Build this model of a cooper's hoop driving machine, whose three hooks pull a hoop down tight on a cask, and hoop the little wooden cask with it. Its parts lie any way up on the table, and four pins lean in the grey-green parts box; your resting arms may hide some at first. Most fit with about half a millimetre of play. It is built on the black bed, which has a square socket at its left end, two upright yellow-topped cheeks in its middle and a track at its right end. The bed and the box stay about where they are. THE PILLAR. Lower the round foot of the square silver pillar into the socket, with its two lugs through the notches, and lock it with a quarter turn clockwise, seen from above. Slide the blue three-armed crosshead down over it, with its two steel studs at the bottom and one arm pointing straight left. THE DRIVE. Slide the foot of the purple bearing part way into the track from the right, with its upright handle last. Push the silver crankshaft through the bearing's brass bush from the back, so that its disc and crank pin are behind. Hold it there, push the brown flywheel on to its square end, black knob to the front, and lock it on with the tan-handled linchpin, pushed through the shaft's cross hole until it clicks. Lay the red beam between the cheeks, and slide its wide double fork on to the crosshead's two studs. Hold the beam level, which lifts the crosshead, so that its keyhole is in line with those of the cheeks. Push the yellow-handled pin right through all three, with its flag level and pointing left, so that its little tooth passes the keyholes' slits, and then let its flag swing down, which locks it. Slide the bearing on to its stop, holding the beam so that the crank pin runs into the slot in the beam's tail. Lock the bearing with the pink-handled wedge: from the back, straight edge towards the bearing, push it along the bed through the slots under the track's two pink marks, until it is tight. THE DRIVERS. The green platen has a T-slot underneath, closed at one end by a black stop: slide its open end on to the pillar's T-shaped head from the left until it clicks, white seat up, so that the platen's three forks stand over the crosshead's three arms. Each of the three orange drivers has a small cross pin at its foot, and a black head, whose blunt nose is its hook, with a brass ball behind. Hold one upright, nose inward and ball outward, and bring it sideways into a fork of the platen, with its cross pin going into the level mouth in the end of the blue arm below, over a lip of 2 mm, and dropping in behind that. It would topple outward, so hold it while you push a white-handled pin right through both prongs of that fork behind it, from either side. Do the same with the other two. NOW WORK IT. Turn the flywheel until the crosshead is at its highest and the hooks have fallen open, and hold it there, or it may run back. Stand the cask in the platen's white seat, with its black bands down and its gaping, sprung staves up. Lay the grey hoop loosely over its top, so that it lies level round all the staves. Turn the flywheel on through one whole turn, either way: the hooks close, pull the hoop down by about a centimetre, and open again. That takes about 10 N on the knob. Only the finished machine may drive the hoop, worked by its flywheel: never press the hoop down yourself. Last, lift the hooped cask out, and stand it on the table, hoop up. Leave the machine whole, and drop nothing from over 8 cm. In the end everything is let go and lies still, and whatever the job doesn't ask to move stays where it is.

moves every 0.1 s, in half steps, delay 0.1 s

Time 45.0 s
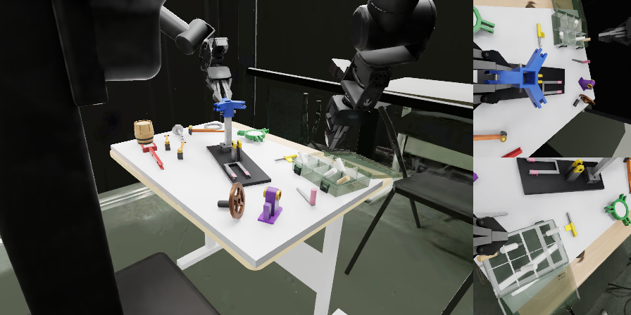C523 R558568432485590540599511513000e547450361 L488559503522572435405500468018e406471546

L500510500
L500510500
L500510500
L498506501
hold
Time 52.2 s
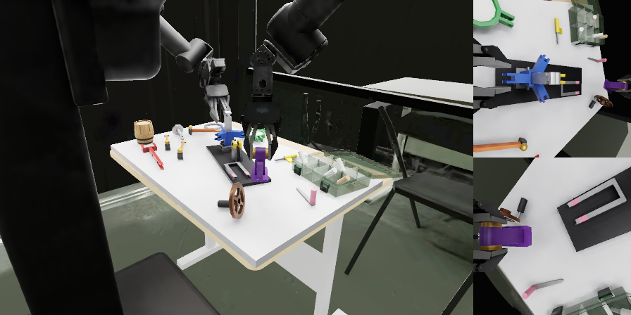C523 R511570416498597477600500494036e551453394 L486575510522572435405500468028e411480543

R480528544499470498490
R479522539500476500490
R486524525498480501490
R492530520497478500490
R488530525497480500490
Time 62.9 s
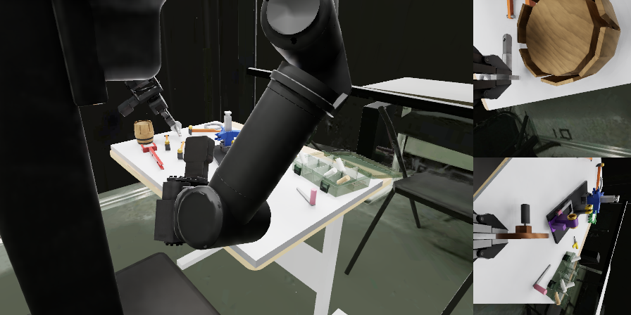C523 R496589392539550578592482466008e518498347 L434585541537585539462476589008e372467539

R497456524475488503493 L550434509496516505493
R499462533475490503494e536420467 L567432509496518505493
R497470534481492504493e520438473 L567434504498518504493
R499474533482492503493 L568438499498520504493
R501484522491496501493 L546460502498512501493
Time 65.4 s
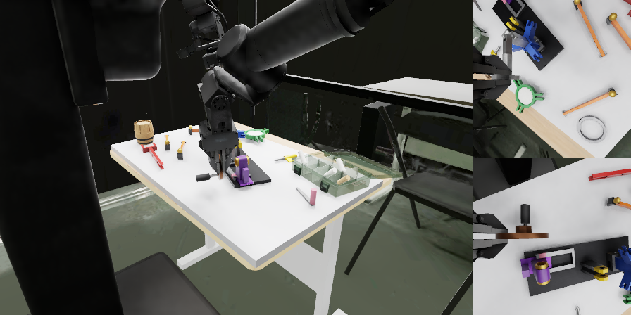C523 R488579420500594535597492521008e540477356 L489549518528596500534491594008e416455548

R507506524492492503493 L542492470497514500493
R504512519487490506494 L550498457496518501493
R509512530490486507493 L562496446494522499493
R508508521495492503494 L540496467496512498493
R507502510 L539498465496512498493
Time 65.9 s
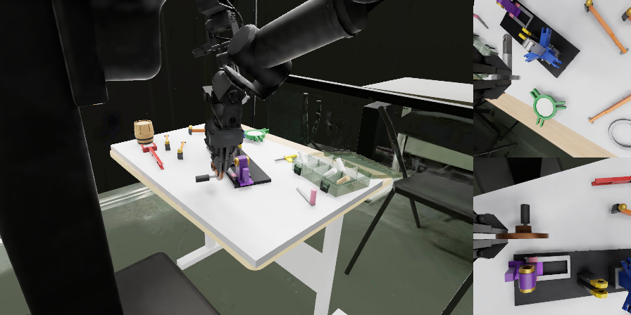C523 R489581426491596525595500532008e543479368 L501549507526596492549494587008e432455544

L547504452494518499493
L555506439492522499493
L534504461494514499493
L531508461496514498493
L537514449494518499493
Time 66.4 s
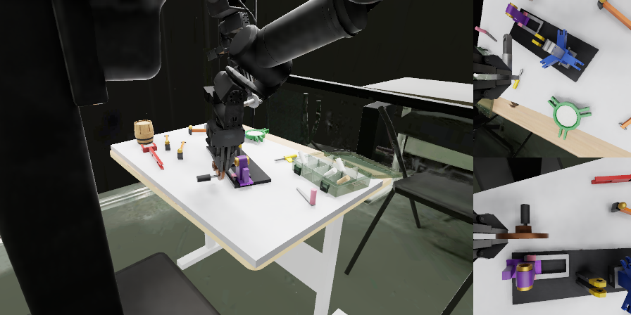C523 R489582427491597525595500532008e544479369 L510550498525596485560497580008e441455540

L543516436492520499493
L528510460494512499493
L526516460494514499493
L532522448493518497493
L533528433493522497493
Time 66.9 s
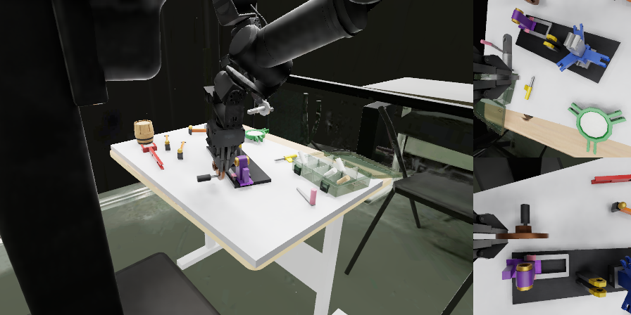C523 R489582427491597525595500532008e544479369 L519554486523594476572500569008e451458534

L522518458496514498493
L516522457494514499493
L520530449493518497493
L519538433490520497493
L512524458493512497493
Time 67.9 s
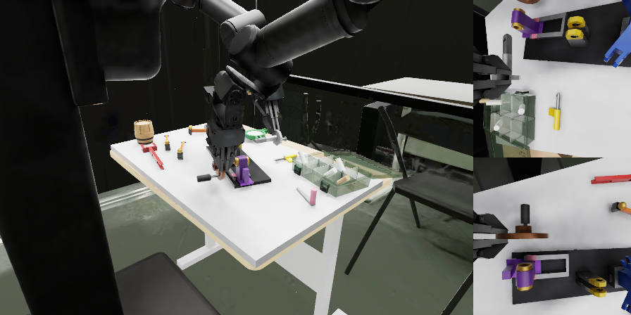C523 R489582427491597525595500532008e544479369 L526569462518590461589501546008e461471521

L496528471495512496493
L490530468494512499493
L493522473496508498493e493534490
L498516480496506498493e490532493
L497510478494504499493
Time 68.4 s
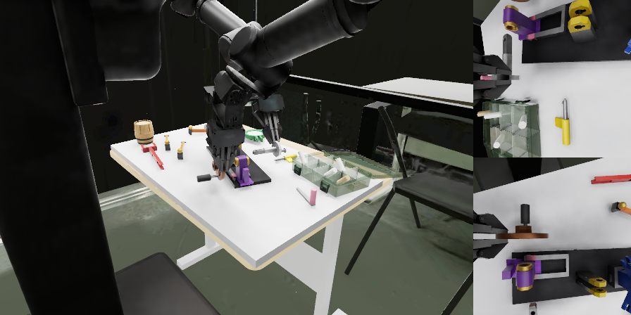C523 R489582427491597525595500532008e544479369 L525576455517588456593501537008e461477518

L498508484496504498493
L498506484496504498493
L495508486497504500493
L495510486497506500493e489526495
L498508487e488528496
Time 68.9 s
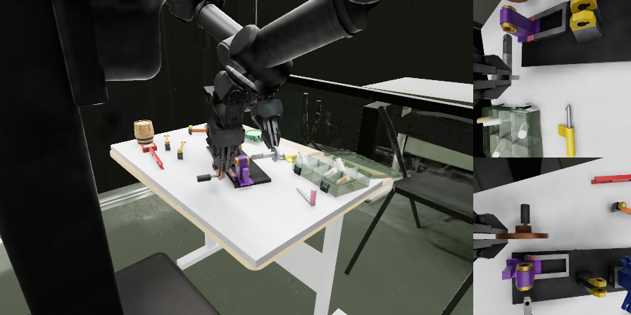C523 R489582427491597525595500532008e544479369 L524578453516587454594500533008e460480517

L499502488
L503496493
L503496498
L503496498
L503496498
L502496496
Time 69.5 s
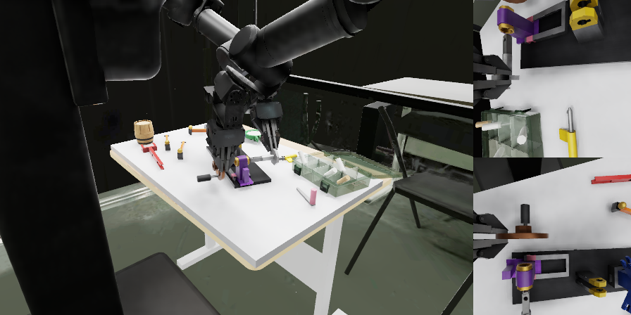C523 R489582427491597525595500532008e544479369 L524579452515587453595501532008e458484516

hold
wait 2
L493498497504498499493
L488498496507498500493
L489496495
L494496499
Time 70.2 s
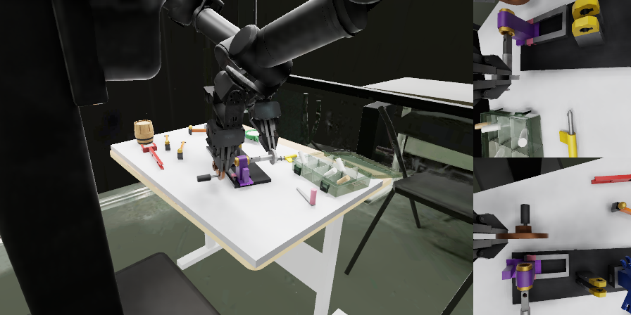C523 R489582427491597525595500532008e544479369 L523579451516588455594500533008e458483516

L496498501
L496500501e488516501
L496500501e487518502
L491500494
L494500495
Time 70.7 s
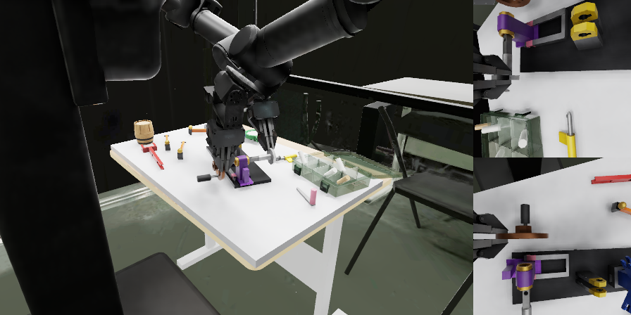C523 R489582427491597525595500532008e544479369 L521579451516588456594500533008e457485517

L496500498
L494500499
L494500499
Le494510499
Le494510499
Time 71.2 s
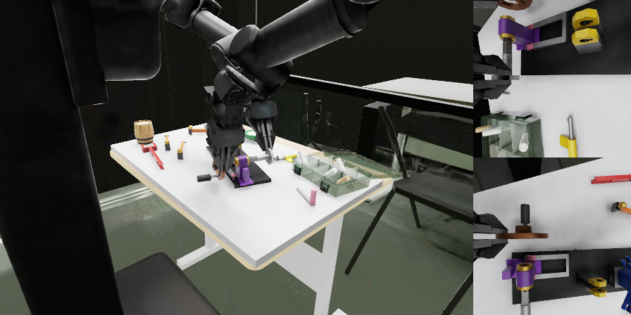C523 R489582427491597525595500532008e544479369 L520579450516588456594499533008e456486517

hold
hold
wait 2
L488500496
L478500493
L481500494
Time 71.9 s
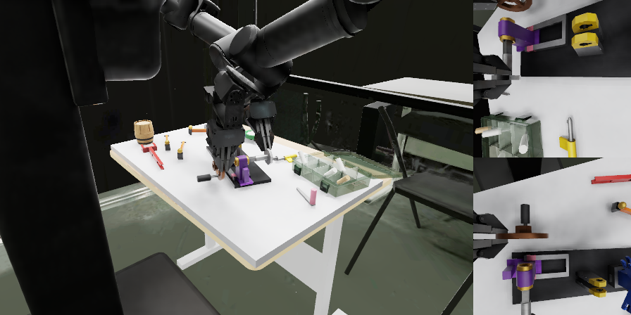C523 R489582427491597525595500532008e544479369 L519579450516588456594499533008e455487518

L484502494498498501493
L484502494
L483500493
L487500495
L490500497e487514502
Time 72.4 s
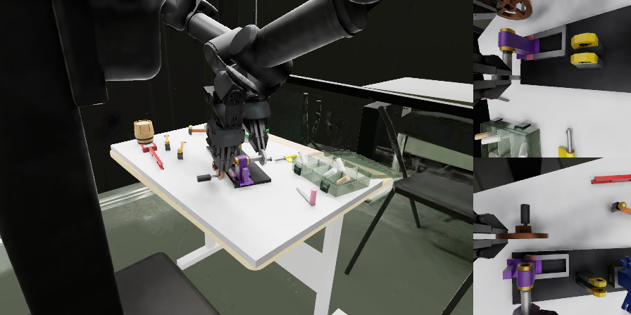C523 R489582427491597525595500532008e544479369 L515579449516588456594500534008e453487519

L493500497e487516502
L494500495
L494500495
L493500497
L493500497
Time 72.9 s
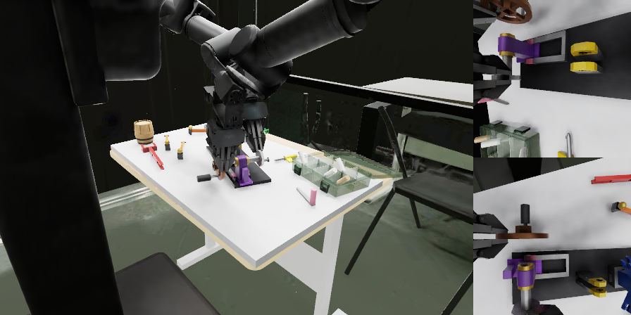C523 R489582427491597525595500532008e544479369 L513579448516588456594500534008e451490520

L496500498
hold
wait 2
L489500495
L480500492
L483500493
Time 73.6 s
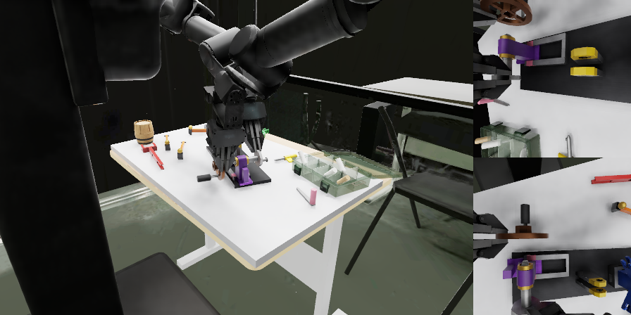C523 R489582427491597525595500532008e544479369 L511579448517588456594500534008e450490520

L484500494
L484500494497502500493
L480502492
L487502495
L488500494
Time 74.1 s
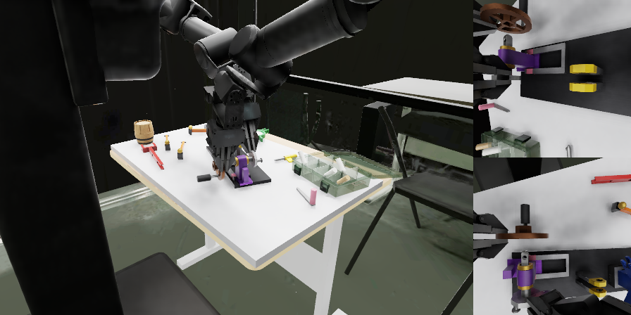C523 R489582427491597525595500532008e544479369 L508579446516588455594500534008e448490521

L487500495
L483502493
L484502494
L488502494
L489502495e492510499
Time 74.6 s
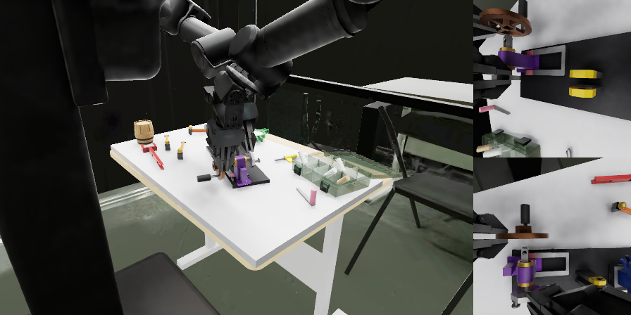C523 R489582427491597525595500532008e544479369 L506579446517588455594499534008e447491522

L492502496e492510499
L492502496
L492502496
L492502496
L492502496
L493500497
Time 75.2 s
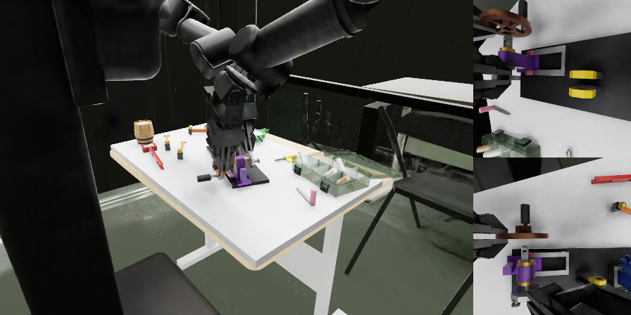C523 R489582427491597525595500532008e544479369 L506579446517588455594499534008e446492522

L493500497
L496500498
hold
hold
L503500500
L507500503
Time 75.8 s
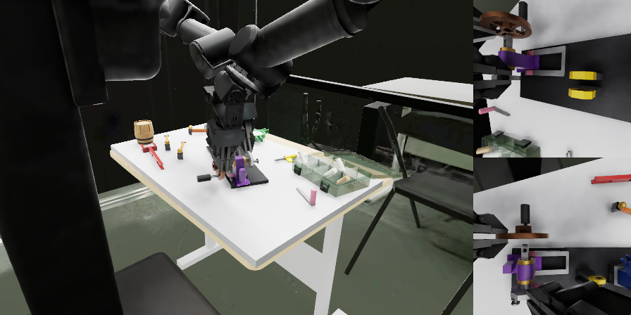C523 R489582427491597525595500532008e544479369 L505579445517588455594499534008e446492522

L507500503
L507498503
L505498504
L505498504
L504498502
L504498502
L504498502
L506498501
L506498501
L504498502
L504500502
L504500502
L505498504
L504500502498500497493e497500502
L503500500495504496493e493500507
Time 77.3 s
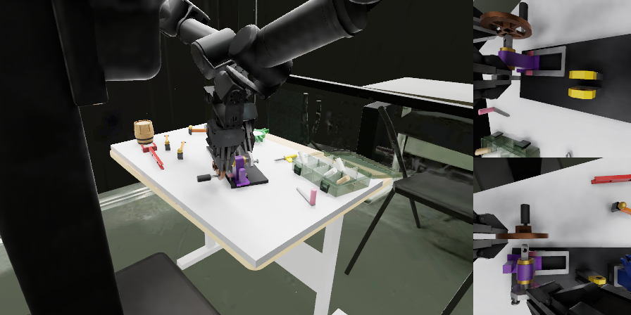C523 R489582427491597525595500532008e544479369 L505579445516587454594500533008e446492522

L503500500495506496493e493500507
L504500502e496498505
L504500502
L505500504
L505500504
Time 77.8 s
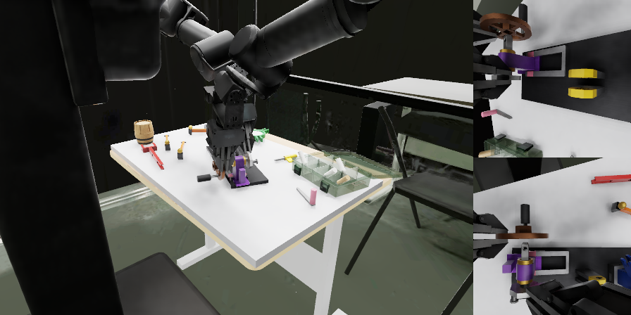C523 R489582427491597525595500532008e544479369 L505579445515586451595500531008e445492523

L505500504
L505500504
L505500504
L505500504
L505500504
L504500502
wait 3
L500498500
L498498501
hold
L499500498
hold
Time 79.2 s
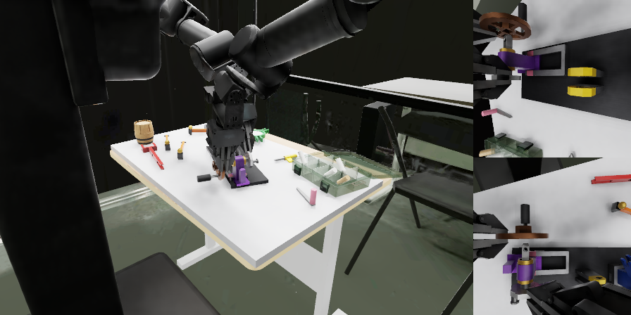C523 R489582427491597525595500532008e544479369 L505579445516586451595500531008e445492523

hold
L498500497
L498500497
hold
L498500497e492510499
L496500498e490510500
hold
hold
L498498501
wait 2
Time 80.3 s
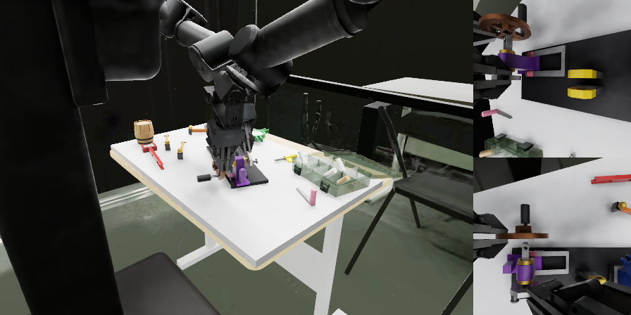C523 R489582427491597525595500532008e544479369 L505579445516586451595499531008e444493523

L499500498
L496500498
L493500497
L493500497
L496500498
hold
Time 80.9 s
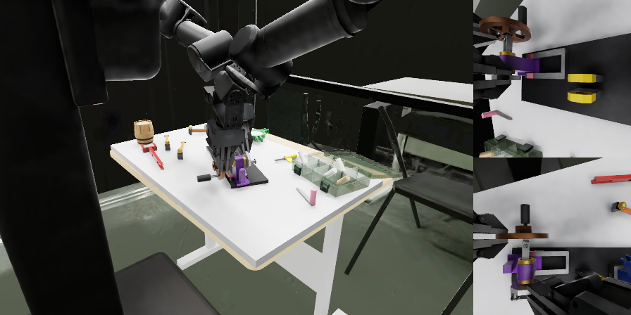C523 R489582427491597525595500532008e544479369 L504579445516586451595500531008e443493523

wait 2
L496500498
L493500497503500500493
L493500497
L498500497
hold
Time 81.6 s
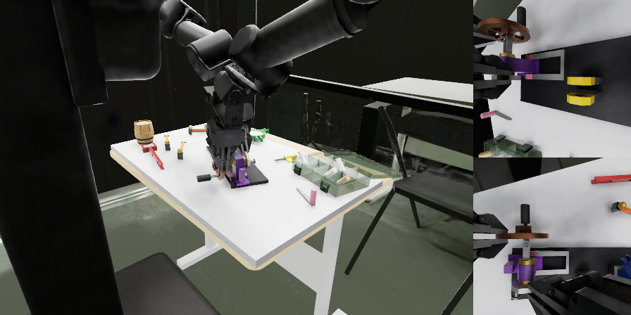C523 R489582427491597525595500532008e544479369 L503579445517587453595499531008e443493523

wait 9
R494500502
R488500501500504500493
R484500499500506500493
R485500496
R489500498
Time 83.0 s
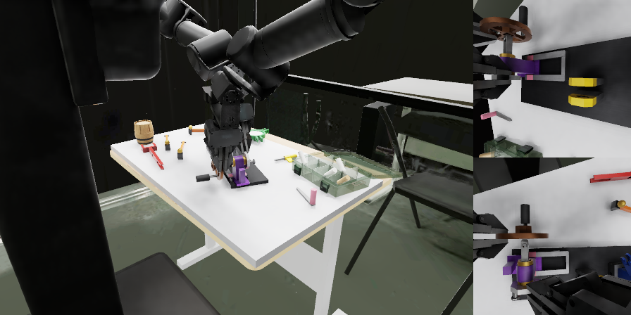C523 R488582427493597525595499530008e543480369 L503579444516586452595499531008e444493523

R493500500
R496500501
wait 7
R504498502499498498493
R511496505499496496493
R511498505
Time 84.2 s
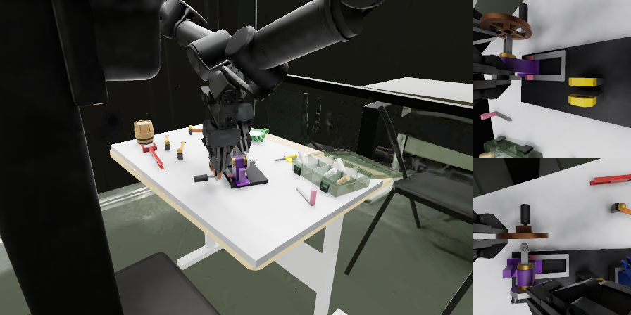C523 R487582427493597524595500530008e543480369 L503579445516586452595499531008e444493523

R508498504
R507500503
R510500503
R510500503
R512500504
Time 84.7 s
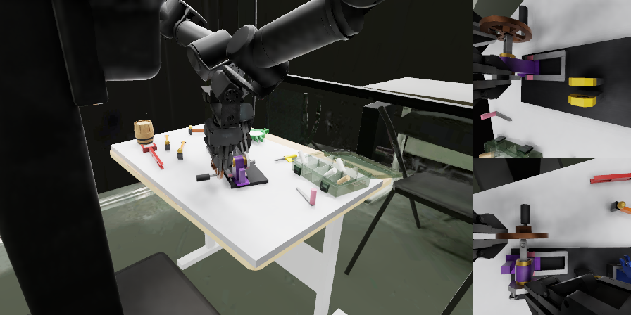C523 R488581428493597524595499531008e543480370 L503579445516586452595499531008e444493523

R511500502
R514500502
R514500502
R511500502
R508500501
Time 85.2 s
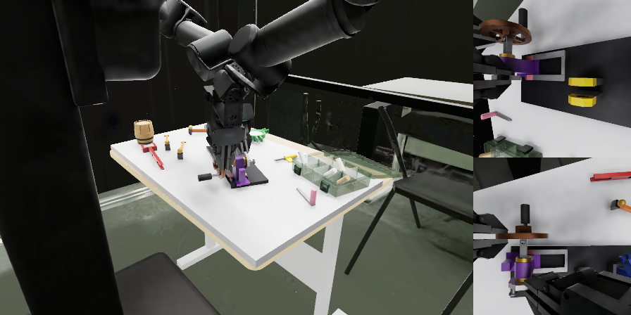C523 R489581428493597524595499532008e544479370 L503579445516586452595499531008e444493523

R508500501
R508500501
R508500501
R506500501
hold
hold
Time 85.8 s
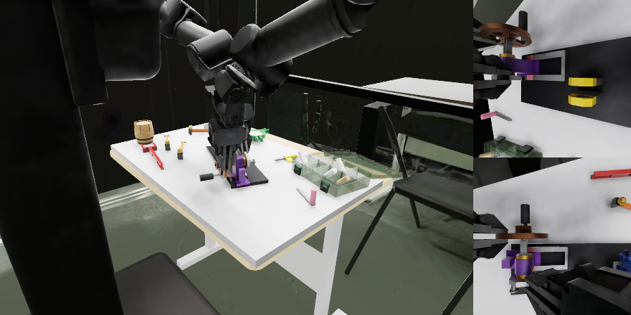C523 R491581428494597524595498531008e544479370 L503579445516586452595499531008e444493523

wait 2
R507500503
R516500506
R513500505
R512500504
R512500504
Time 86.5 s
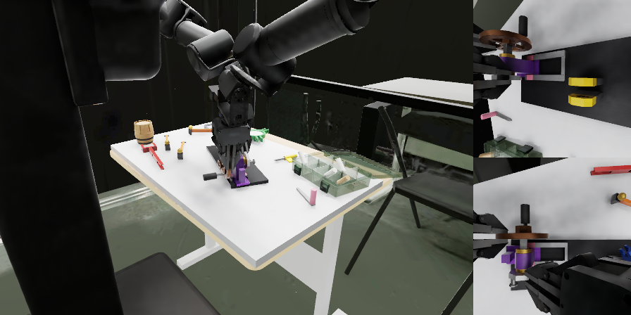C523 R493581429494597524595498531008e544478370 L503579445516586452595499531008e444493523

R515500504
R513500505
R513500505
R513500505
R510500503
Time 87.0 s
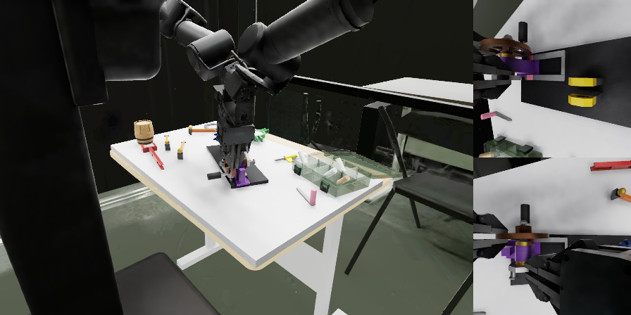C523 R496581430493597524595498531008e545477370 L503579445516586452595499531008e444493523

R504500502
hold
hold
R503500500500500500514
R503500500500500500513
R500500500500500500511
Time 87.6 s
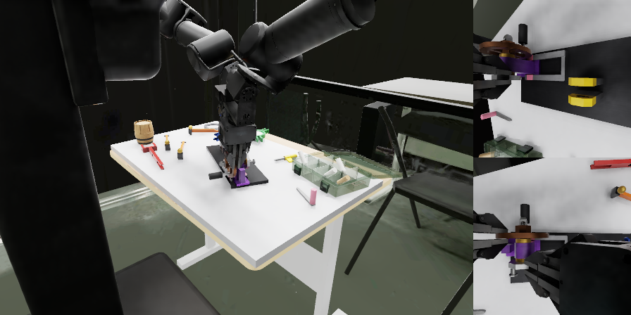C523 R497581431494597524595498531013e545476369 L503579445516586452595499531008e444493523

hold
hold
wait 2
R501484494
R500468490
R504448488
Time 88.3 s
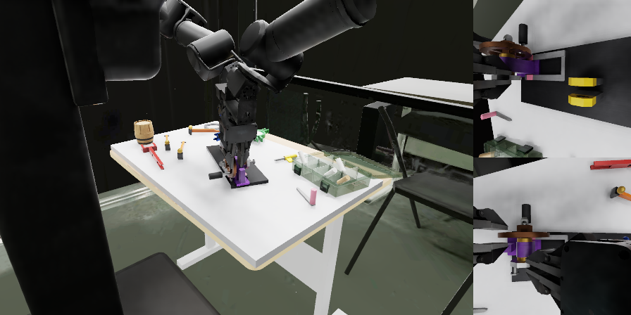C523 R497580430494597524595498531019e545476369 L503579445516586452595499531008e444493523

R505436487
R527440486507498503500
R547448484512496504500
R565464478512498504500
R565474478512498506500
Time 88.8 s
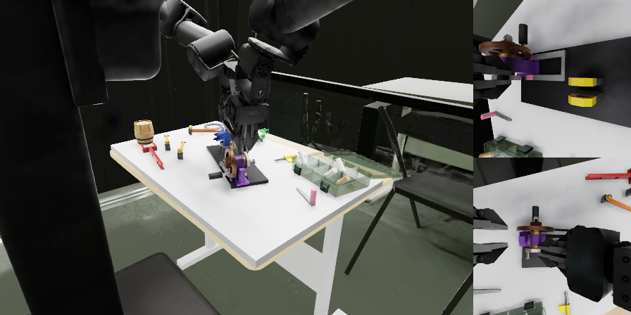C523 R504566426490595529594499534019e542464354 L503579445516586452595499531008e444493523

R565480478511500505500
R567488480510500503512
R572496481511498505512
R577498480511498505509
R578504479510500503500
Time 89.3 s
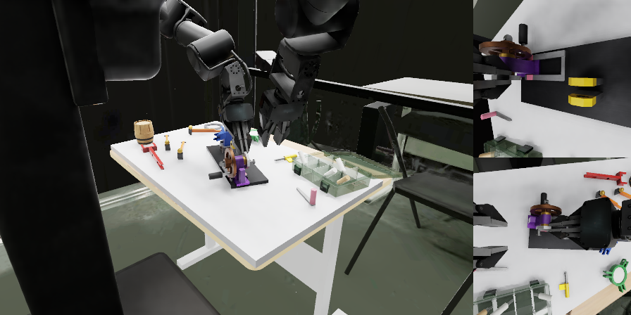C523 R520562421484591538593501537030e532457337 L503579445516586452595499531008e444493523

R576506483511500505500
R576508483511498505500
R578512482510498503500
R576514483510498503500
R573516485510496503500
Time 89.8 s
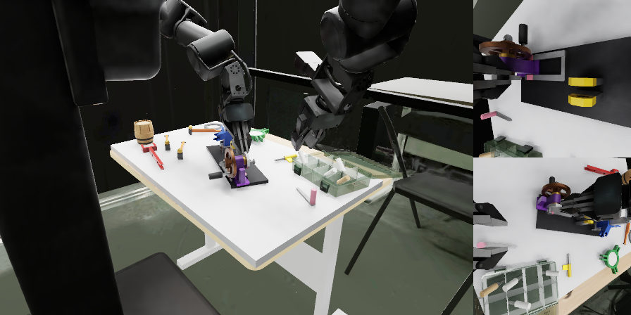C523 R538564418479585547592501540031e530456334 L503579445516586452595499531008e444493523

R571522486511498505500
R571526489509498506500
R570528488508496504500
R567532494511496505500
R558536496508498504500
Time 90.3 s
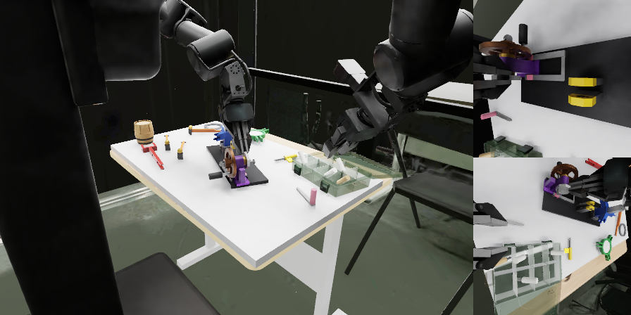C523 R555567417474579555591500542031e536459341 L503579445516586452595499531008e444493523

R547536494505498504500
R537528496505498504500
R527526500504498502500
R516524506
R509522506501498502500
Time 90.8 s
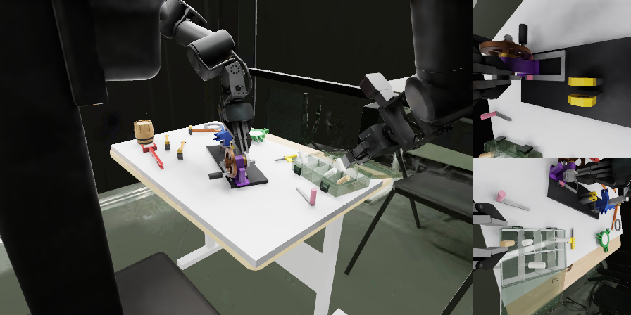C523 R567574417471574560590500544031e541469354 L503579445516586452595499531008e444493523

R507516507502498503500
R506516505
R506514505503500500500
R506512505
R505514504501498502500
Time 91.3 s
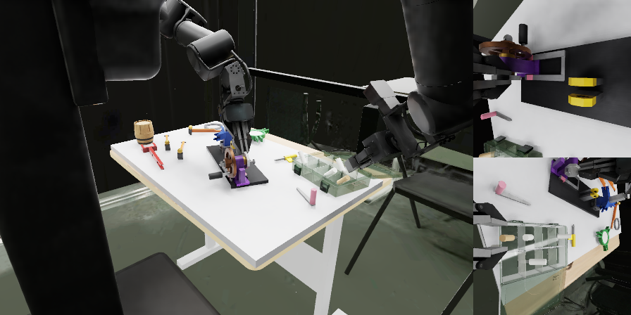C523 R570577419469572562590500544031e542474359 L503579445516586452595499531008e444493523

R502510503
R501506502
hold
hold
hold
